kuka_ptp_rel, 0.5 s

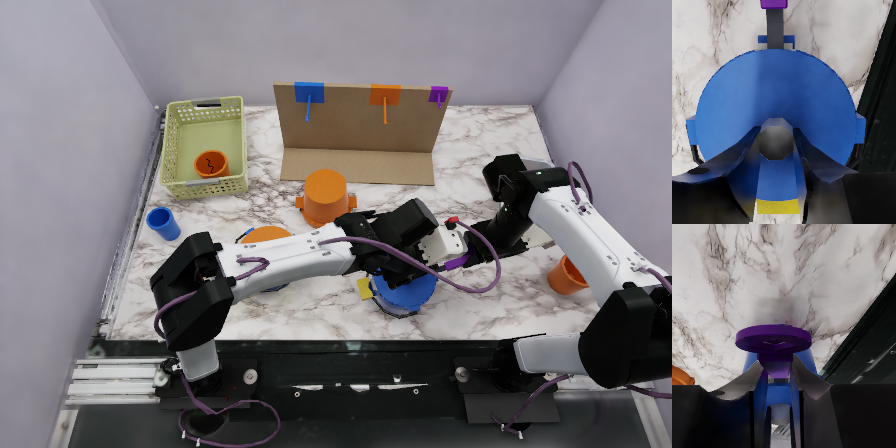R joints 7 79 61 -72 0 85, 212 -238 130, -1 0 -100, -98 -22 1, 18. L joints -65 104 80 -29 8 10, 182 -104 128, 14 -59 -80, -97 -23 0, 26. Camera -109 44 852, 49 -1 -87, -1 -100 0

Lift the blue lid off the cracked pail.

R: PTP_REL {A1 -0.04, A2 0.06, A3 -0.20, A4 0.28, A5 -0.30, A6 0.22}
R: GRIP(0.0)
L: GRIP(0.0)
